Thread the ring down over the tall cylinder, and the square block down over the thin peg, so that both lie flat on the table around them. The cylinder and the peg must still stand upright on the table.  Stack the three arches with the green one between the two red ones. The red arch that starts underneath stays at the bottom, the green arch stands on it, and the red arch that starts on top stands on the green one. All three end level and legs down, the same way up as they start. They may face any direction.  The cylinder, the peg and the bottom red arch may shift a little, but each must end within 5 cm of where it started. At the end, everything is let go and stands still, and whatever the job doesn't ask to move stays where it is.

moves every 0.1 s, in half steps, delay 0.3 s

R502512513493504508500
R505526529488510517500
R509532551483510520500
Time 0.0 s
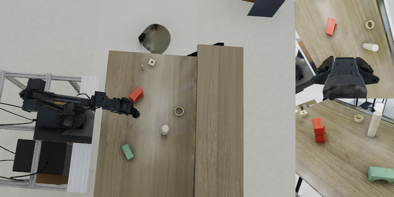C576 R486786307523597507412518544050

R511540563482510524500
R507532555485506520500
R509522557489500515500
R513516565491502514500
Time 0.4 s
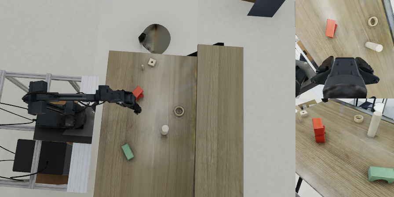C576 R487790313516599498415515551050

R513516576491500514500
R508514553492498510500
R500526544488504517500
R497536543482512522500
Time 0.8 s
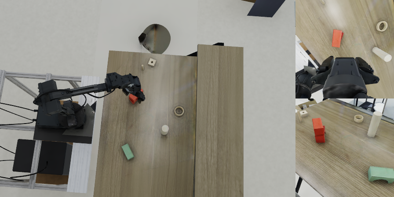C576 R489793325506600492415509553050

R499534535486506517500
R493534508486508517500
R489532488484514518500
R490534486484514518500
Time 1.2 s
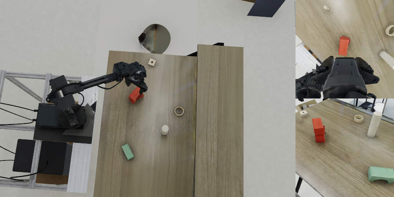C576 R490798334494599485417504556050

R493524489489508513500
R498520493493506508500
R500520494494504504500
R502520492493506502500
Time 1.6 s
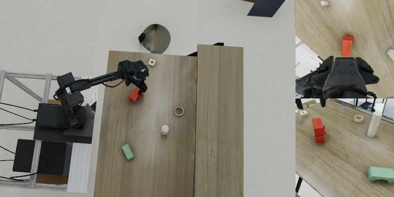C576 R488803334484596479420500561050

R502520492493506502500
R502520492495504503500
R502520494495504503500
R502520494496504501500
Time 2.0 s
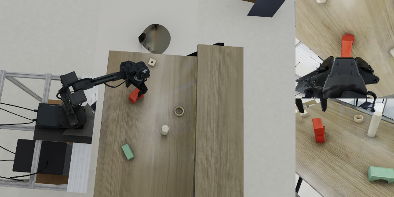C576 R488806333480595476422499562050

R504514495
R503508497
R501504498
R503504499
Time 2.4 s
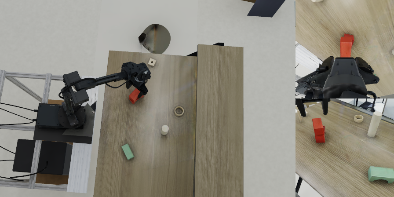C576 R488809333479594475423499564050

R501506498
R501506498
R503504499
R501504498
R501506498
R501506498
R501504498
R503504499
R501506498
R501520496
R503532497
R501526496
R501524496
R501524496
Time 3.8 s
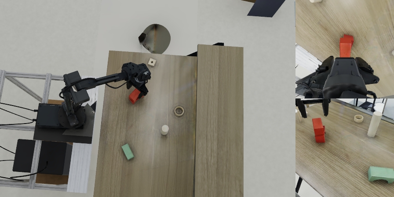C576 R489810333479595475423500564050

R499528496
R499520497
R499518497
R501518498
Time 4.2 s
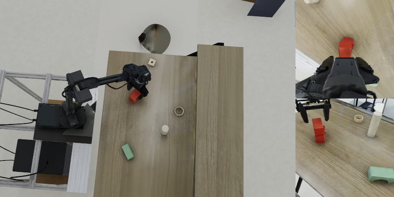C576 R489814332479595475423500564050

R501520496
R501522498
R499514497497502501470
R499508497497502501470
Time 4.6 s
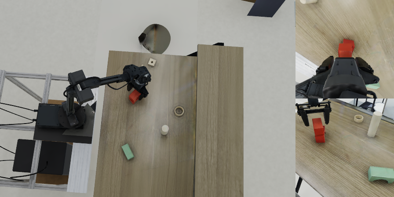C576 R489817332479595475423499564050

R501506498498502499482
R501506498498502499491
R501506498497502501491
R501506498497502501491
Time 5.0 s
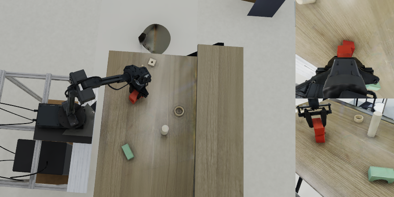C576 R489819332479594475423500564030

R501506498
R499506497
R499506497
R499506497
R501506498
R501506498
R499506497
R498506499
R501504498
R501504498
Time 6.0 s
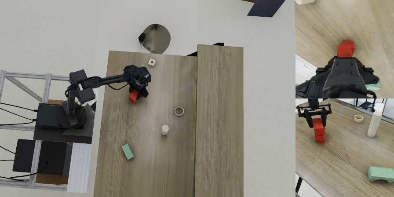C576 R489819332479594475424500565030

R501504498
R500504500
R499506497
R503480499501500498490
R507456498501498496490
R504462470
R498476441
R494486433
R495492431
R498496430
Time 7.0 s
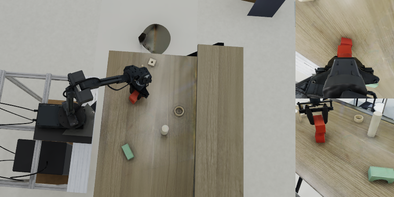C576 R489815329479594475423500564029

R499496424
R500496454
R498510460498502499490
R497524457
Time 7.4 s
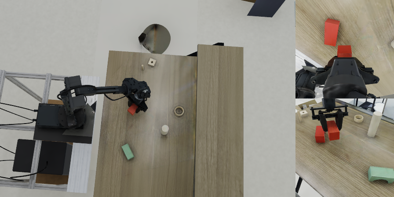C576 R488815315477594474424499564029

R496528454499500502490
R497518470
R498522487
R500528494500502500490
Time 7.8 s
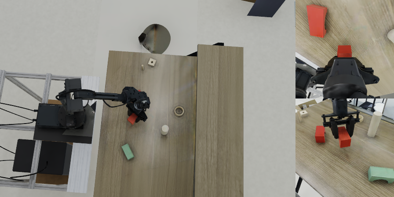C576 R488817306478594475424500565029

R497530495
R499524496
R499520497
R499512497
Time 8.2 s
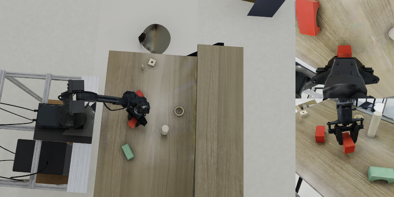C576 R488821303478594475424500565029

R499512497
R501516498
R499518497
R499514497
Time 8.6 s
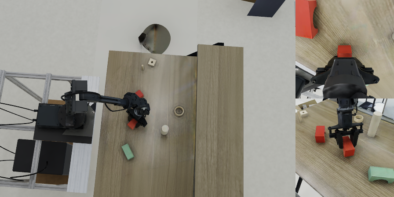C576 R488824303478594475424499565029

R499508497498502499515
R501504498498502499515
R501502498498500499512
hold
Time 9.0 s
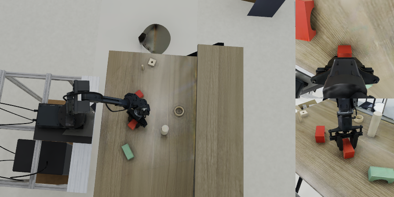C576 R488826303478594475424499565031

hold
hold
hold
hold
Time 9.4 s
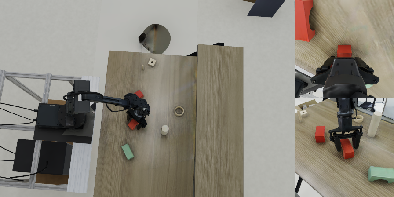C576 R488826303478594475425500566044

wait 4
R503474503503500499500
R507446504503498497500
R501440490501486496505
R499440477499472496505
R492462466499466497500
R489480463500466500500
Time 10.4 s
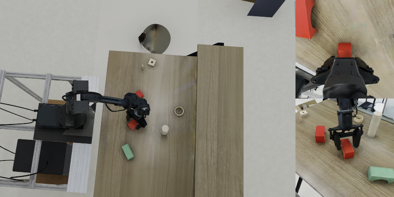C576 R488823303478594474423499564045

R490490465500464500500
R495492469503464499500
R493492475504464501500
R495494477504464501500
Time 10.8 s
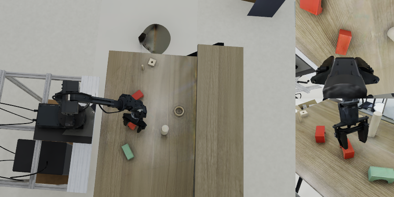C576 R486817297484594470410499543048

R495494484506464502500
R494494487508464502500
R494494485506464502500
R496494486506466502500
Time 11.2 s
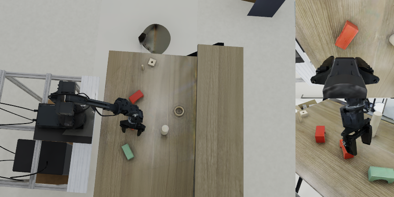C576 R485817292490595469402495517048

R496494486506466502500
R496494486504466499500
R497494484504464499500
R497494484504464501500
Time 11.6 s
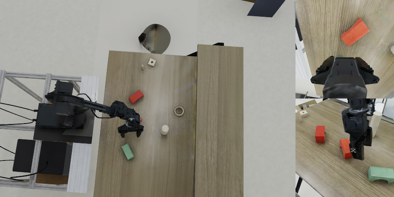C576 R484817289495595470401491489048

R495494482503466499500
R496494480503466497500
R497490470500474494500
R496488461495482490500
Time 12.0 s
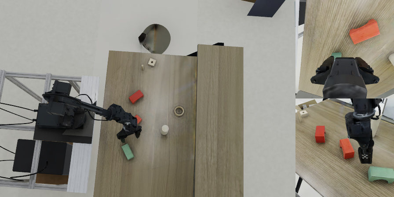C576 R484817286501596472408490462048

R491492457496500486500
R490494461498512487500
R492494466497514489500
R494494473497512489500
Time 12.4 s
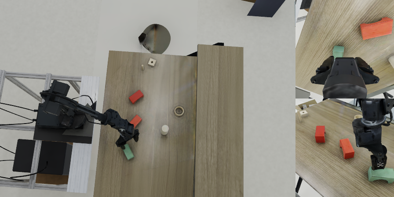C576 R483817280509596472415493447048

R495494482499508491500
R497500489
R499504496
R499510497
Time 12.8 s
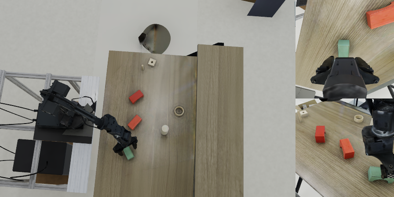C576 R482817274513595470411497454048

R499512497
R497512495
R497510497
R496506499
